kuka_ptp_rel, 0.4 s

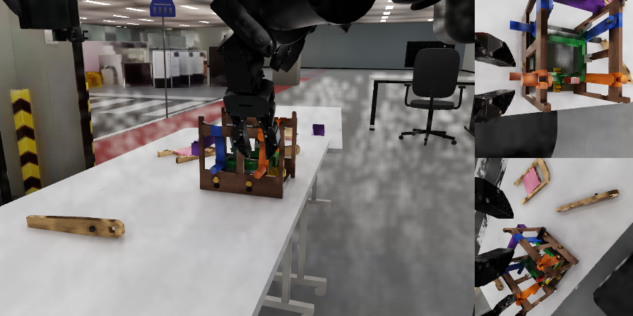R joints -53 -78 53 -132 67 -59 32, 366 -206 274, 37 32 -87, -58 82 6, 46. L joints -37 50 -63 -119 8 47 -51, 353 81 117, -2 -48 -87, -100 3 0, 35. Camera 174 842 318, 27 -92 -27, -96 -28 0

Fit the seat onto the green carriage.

R: PTP_REL {A1 2.46, A2 -5.83, A3 1.41, A4 -0.18, A5 -10.82, A6 11.47, A7 12.05}
R: GRIP(46.1)
L: GRIP(35.7)
